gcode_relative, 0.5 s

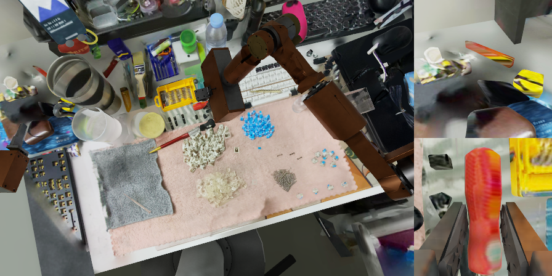R 515 -23 34, -9 36 -93, 97 25 0, 16. L 421 465 129, 93 0 -36, -1 -100 -3, 84. Camera 322 -42 694, 14 2 -99, 1 -100 -2

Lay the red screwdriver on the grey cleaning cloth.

T1 G91 G1 X1.2 Y-4.6 Z21.0 A0.1 B-0.1 C0.0 S7.2
T2 G91 G1 X0.0 Y0.0 Z0.0 A0.0 B0.0 C0.0 S83.8
